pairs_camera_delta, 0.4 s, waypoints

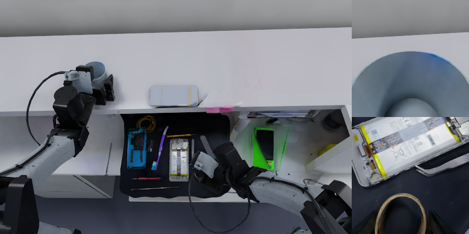R 91 198 848, -52 16 84, 44 -80 42, 48. L -258 -127 793, 9 -78 62, 100 7 -6, 96. Camera 1014, -2 -46 -89

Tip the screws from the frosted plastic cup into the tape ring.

R: rotation rx=-0.3 ry=+0.5 rz=+0.1 grip=+10 | L: position x=+0 y=+0 z=+0 rotation rx=-0.1 ry=+0.1 rz=+0.7 grip=-13
